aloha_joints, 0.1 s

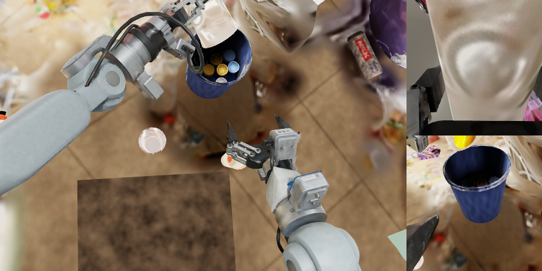R joints -91 68 21 116 21 -27 8, 423 -197 252, 81 14 -57, 16 -99 -1, 101. L joints 22 -76 43 -48 71 9 -24, 683 -99 284, 73 -68 -8, 30 42 -85, 75. Camera 300 -3 865, 14 -15 -98, -2 -99 15
[0.379, -1.322, 0.754, -0.838, 1.237, 0.150, -0.412, 0.74, -1.584, 1.179, 0.375, 2.026, 0.365, -0.478, 0.140, 1.00]

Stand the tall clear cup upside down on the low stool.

[0.362, -1.319, 0.801, -0.855, 1.321, 0.214, -0.419, 0.72, -1.584, 1.179, 0.375, 2.026, 0.365, -0.478, 0.140, 1.00]
